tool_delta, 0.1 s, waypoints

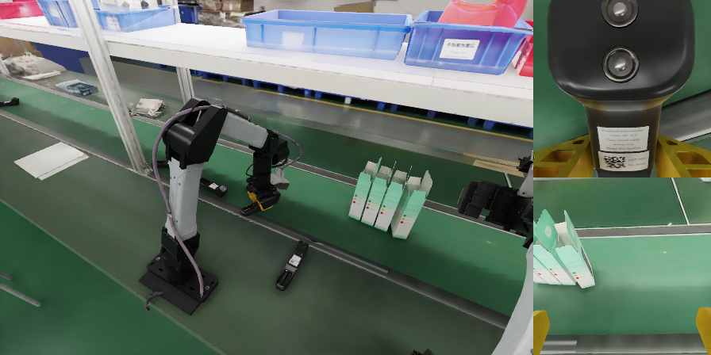R 432 330 339, 39 55 74, 88 2 -48, 94. L -21 597 637, -5 100 -5, 58 -1 -81, 35. Camera 636, 0 61 80, 100 0 0

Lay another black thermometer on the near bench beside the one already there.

R500500500 L480555483500506486489
